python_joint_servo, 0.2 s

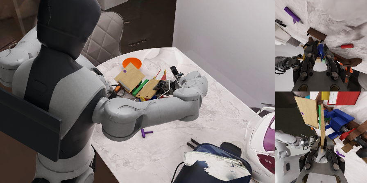R joints -4 -55 -22 -50 65 -18 65, 491 -131 138, -5 84 -53, 5 -53 -84, 7. L joints 1 -68 34 -102 125 -24 -12, 364 -37 60, 31 -53 -79, 19 85 -49, 14. Camera -613 -669 1398, 60 35 -72, 50 -87 0
right.servo_j([-0.064, -0.956, -0.377, -0.877, 1.142, -0.318, 1.134])
right.gripper.move(0.007)
left.servo_j([0.018, -1.184, 0.597, -1.772, 2.174, -0.411, -0.208])
left.gripper.move(0.014)

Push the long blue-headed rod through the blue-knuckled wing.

right.gripper.move(0.000)
left.servo_j([0.016, -1.190, 0.594, -1.756, 2.174, -0.404, -0.197])
left.gripper.move(0.000)
